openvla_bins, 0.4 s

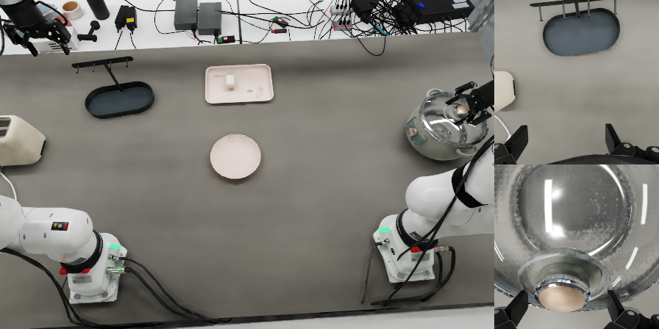R 750 -186 1093, -49 39 78, 6 91 -41, 89. L -573 -325 875, -1 49 87, 100 -6 5, 88. Camera 1081, -1 -44 -90

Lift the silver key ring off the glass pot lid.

128 128 128 128 128 128 255 128 128 128 128 128 128 254
